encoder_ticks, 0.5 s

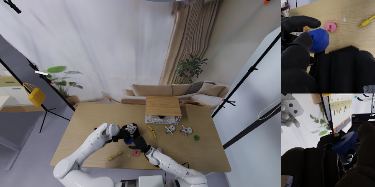R joints -77 -65 30 -90 -56 -7 -45, 368 114 213, 3 98 -19, -75 -10 -66, 58, tips -16 -109 213, 0 -179 209, -20 -127 106, -7 -125 94, 13 -116 90. L joints 37 -30 -32 -111 -7 34 -57, 370 128 233, -54 -65 -54, 67 5 -74, 18, tips -12 138 205, 4 160 197, -19 130 105, -5 128 94, 12 123 87. Camera -52 61 1270, 67 -4 -74, -5 -100 1
1177,1311,2391,1027,1408,1970,1538,58,-16,-109,213,0,-179,209,-20,-127,106,-7,-125,94,13,-116,90,2466,1707,1686,786,1971,2431,1398,18,-12,138,205,4,160,197,-19,130,105,-5,128,94,12,123,87

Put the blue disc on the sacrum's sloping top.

1171,1308,2389,1012,1405,1985,1543,37,-6,-119,210,7,-166,203,-20,-127,106,-7,-125,94,13,-116,90,2466,1707,1686,786,1971,2431,1398,0,-13,138,205,4,160,197,-19,130,105,-5,128,94,12,123,87
